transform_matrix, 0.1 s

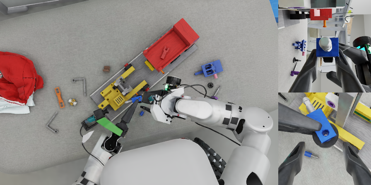R 255 -29 127, 31 62 -72, 89 -45 0, 40. L 254 6 114, 72 -69 -1, -1 -2 100, 19. Camera 204 9 1023, 9 -3 -100, -22 -97 1
right matrix: 0.323 0.893 0.314 0.255 0.638 -0.451 0.625 -0.029 0.699 -0.002 -0.715 0.127; gripper: 0.040
left matrix: 0.690 -0.012 0.724 0.254 0.723 -0.024 -0.690 0.006 0.025 1.000 -0.008 0.114; gripper: 0.019

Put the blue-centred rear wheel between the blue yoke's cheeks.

right matrix: 0.326 0.890 0.317 0.252 0.638 -0.455 0.621 -0.037 0.698 -0.001 -0.717 0.136; gripper: 0.041
left matrix: 0.690 -0.011 0.724 0.254 0.723 -0.025 -0.690 0.006 0.025 1.000 -0.009 0.114; gripper: 0.000
